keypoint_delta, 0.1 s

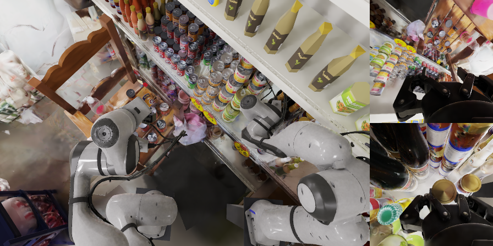R 422 1106 324, 49 87 -6, -12 0 -99, 58. L -175 810 298, 4 88 48, -99 -2 11, 89. Camera 1335, 0 95 30, 100 0 0

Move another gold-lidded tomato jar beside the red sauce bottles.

R500490497496500460507500540
